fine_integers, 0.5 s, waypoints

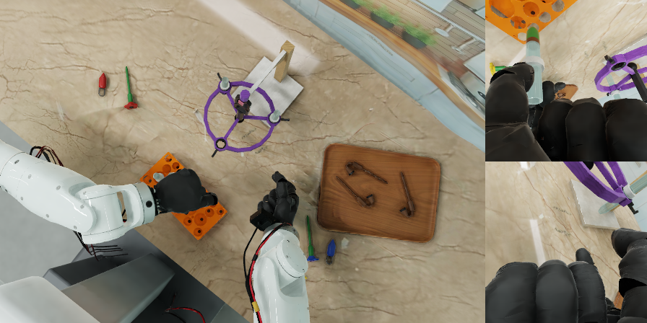R 474 -133 99, 70 71 -2, -3 6 100, 30, tips -31 -114 188, -12 -157 200, -24 -119 109, -11 -114 98, 0 -120 88. L 321 -36 170, -5 -26 -96, 97 -24 1, 12, tips -33 141 198, -28 154 190, -32 128 106, -16 126 95, -5 130 83. Camera 352 -123 1292, 9 6 -99, 61 -79 0
47404,-13285,9905,6667,17901,17064,3033,-3058,-11408,18771,-1168,-15708,20048,-2407,-11907,10852,-1123,-11360,9843,-3,-12028,8833,32110,-3612,17022,23186,18210,-3032,1187,-3261,14091,19817,-2764,15411,19006,-3211,12808,10559,-1580,12605,9502,-525,13032,8310

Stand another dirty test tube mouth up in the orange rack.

47435,-13122,10192,6646,17847,17137,3235,-3031,-11426,18767,-1148,-15665,20027,-2407,-11907,10852,-1123,-11361,9843,-3,-12029,8833,31854,-3723,15410,23230,18101,-2926,0,-3338,14051,19834,-2788,15455,19031,-3212,12809,10558,-1580,12605,9502,-525,13033,8310
